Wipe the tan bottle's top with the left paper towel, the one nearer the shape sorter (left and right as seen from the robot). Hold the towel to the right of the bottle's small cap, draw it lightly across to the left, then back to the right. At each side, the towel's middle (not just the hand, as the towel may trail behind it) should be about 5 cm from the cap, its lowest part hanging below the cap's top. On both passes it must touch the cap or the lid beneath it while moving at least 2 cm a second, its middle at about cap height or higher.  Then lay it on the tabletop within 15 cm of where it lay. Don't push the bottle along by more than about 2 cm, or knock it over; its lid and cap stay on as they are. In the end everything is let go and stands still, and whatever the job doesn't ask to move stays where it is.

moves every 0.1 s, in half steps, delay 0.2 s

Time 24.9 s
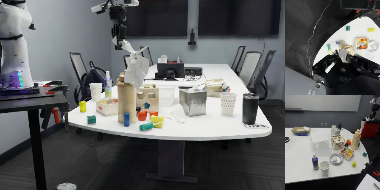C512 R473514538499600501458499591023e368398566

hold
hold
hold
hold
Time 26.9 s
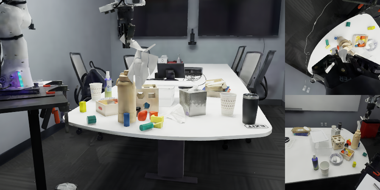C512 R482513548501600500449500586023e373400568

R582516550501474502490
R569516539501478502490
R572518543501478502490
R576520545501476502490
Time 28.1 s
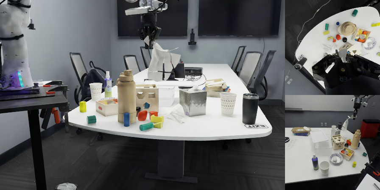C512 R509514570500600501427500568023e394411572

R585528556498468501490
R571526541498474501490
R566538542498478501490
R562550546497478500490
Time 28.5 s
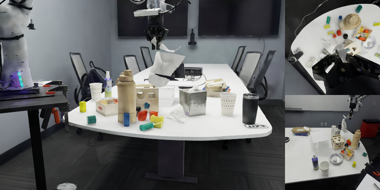C512 R517516579500600501420499559023e401417574

R563560554497478500490
R552552543496482501490
R546560545496482501490
R543566545494482499490
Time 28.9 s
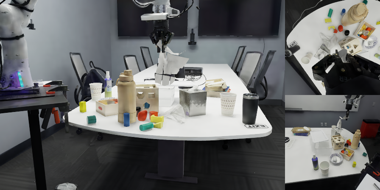C512 R524520587500600503415498553023e407424576

R541574549494480499490
R534564537493482498490
R535568538493482498490
R538570541493482498490
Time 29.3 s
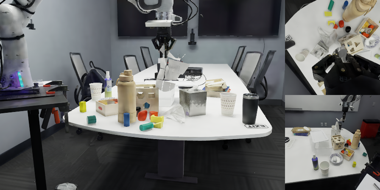C512 R527528596499600503412497548023e412432579

R541578549495480497490
R538566539495482497490
R536576536495480497490
R534582534493476495490
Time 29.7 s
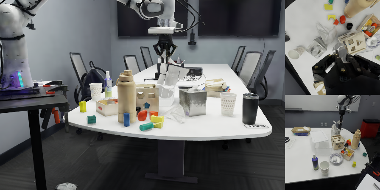C512 R530536603498600503410497543023e416439582

R533586532493476495490
R522592508493480495490
R514598482495486494490
R509580470495490494490
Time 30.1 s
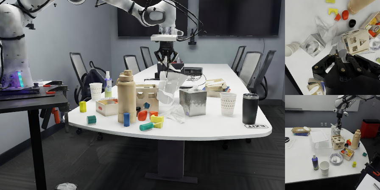C512 R531545609497600502407496536022e419447585

R499572447495492494490
R488566433495492494490
R482556435495492497490
R473558430496492498490
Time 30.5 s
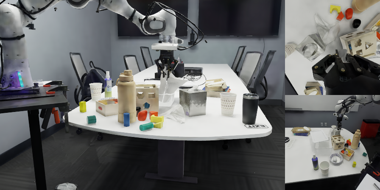C512 R532556606498600502406497534022e421451584

R469560428494492499490
R469552438494492499490
R466556438496492501490
R465562436496492501490
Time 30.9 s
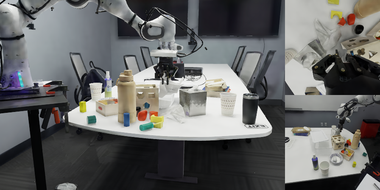C512 R529564597497600502406497534022e422451580

R468556444496492501490
R472566448496492501490
R476578453496492501490
R479588461496492501490
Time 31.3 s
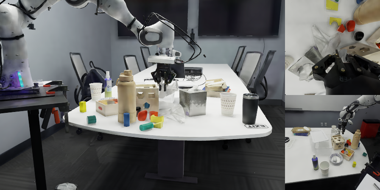C512 R525571590495600502406494534022e422452577

R484594467494492499490
R490576475495492497490
R495568481495490497490
R500560484495490497490
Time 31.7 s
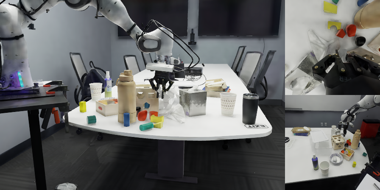C512 R522580585493600502406492534022e423455576

R503556485495492497490
R505552483496492495490
R508550484496492495490
R509546485496492495490
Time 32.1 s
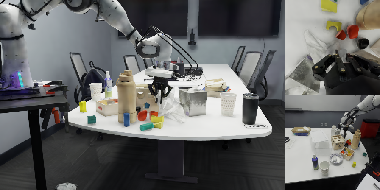C512 R520587585492600502406492534022e424458575

R510544487496492495490
R509542488496492495490
R509542488496492495490
R509542488496490495490
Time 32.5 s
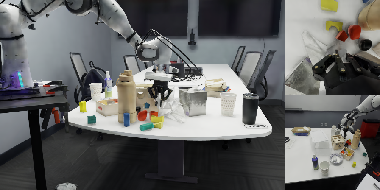C512 R520590584492600502406492534022e424461575

R509536488496490495490
R510530487496492495490
R510524487496492495490
R510522487496492495490
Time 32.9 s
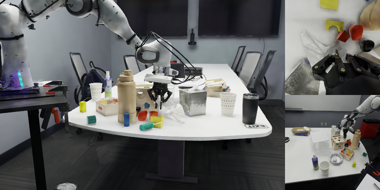C512 R520593584492600502406492534022e425463575

R509520488495492497490
R509520488495492497490
R507520489495494497490
R507516492495494497490
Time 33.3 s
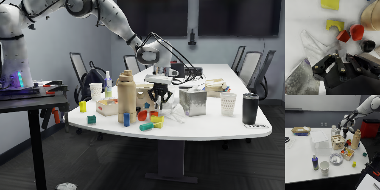C512 R520594584493600502406492533022e425464575

R505508496
hold
R501496502
R501494502
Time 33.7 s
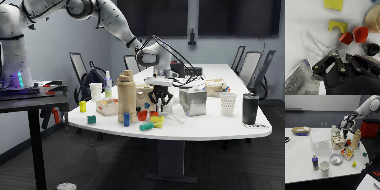C512 R521597582494600500405494530022e425466575

R497496500
R496498498
R496498498
R494498499
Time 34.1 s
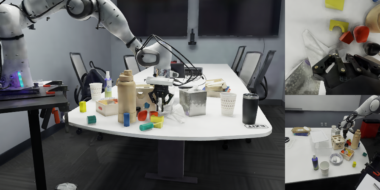C512 R522596583495600499405495530022e425466576

R496498501
R496498501
R496498501
R496498501501502502538
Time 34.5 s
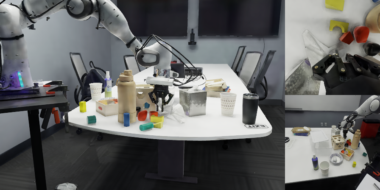C512 R522596583495600499405495530022e425466576

R496498501501502502538
R496498501501502502537
R496498501501502502527
R496498501501502502517
